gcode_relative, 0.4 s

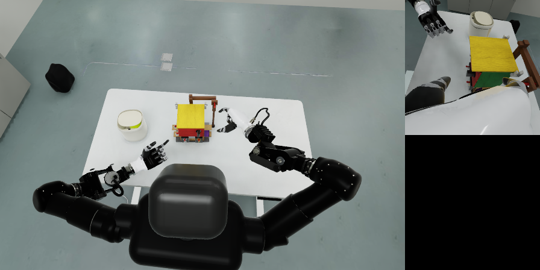R 428 -93 255, 13 79 -60, 98 -3 17, 75, tips -26 119 206, -28 204 208, -39 127 163, -60 130 156, -82 134 150. L 355 156 193, 54 -45 71, 49 -52 -70, 77, tips 27 98 188, 26 205 194, 37 127 148, 58 132 141, 79 136 135. Camera -81 -48 1099, 47 2 -88, 4 -100 -1

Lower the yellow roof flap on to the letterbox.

M2
